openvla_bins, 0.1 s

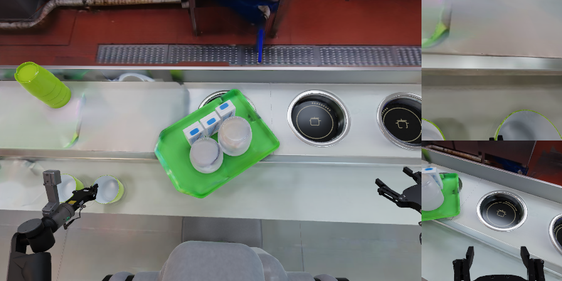R 458 94 619, -26 -55 79, 93 -36 5, 70. L -445 177 951, 23 -36 90, 97 2 -23, 4. Camera 1007, -4 -31 -95

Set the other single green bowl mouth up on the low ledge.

128 128 128 128 128 128 255 128 128 128 128 128 128 91
